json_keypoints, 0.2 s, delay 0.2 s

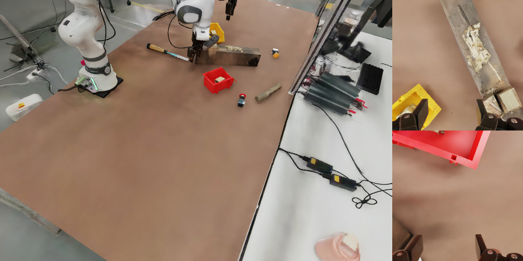R 391 -175 120, -11 2 -99, -17 -98 0, 68. L 463 120 263, 5 1 -100, 7 -100 -1, 62. Camera 848 -1162 870, -23 56 -80, 89 45 6
{"right": {"points": [404.6, -176.5, 239.2, 398.7, -131.3, 119.8, 383.4, -217.8, 120.1]}, "left": {"points": [457.5, 119.0, 382.7, 466.3, 79.2, 262.5, 460.7, 161.2, 263.1]}}

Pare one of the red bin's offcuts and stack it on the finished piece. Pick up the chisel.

{"right": {"points": [449.6, -180.8, 238.6, 453.3, -137.3, 118.6, 432.7, -222.4, 119.0]}, "left": {"points": [422.8, 82.9, 358.9, 438.6, 43.5, 239.4, 432.3, 125.4, 239.8]}}
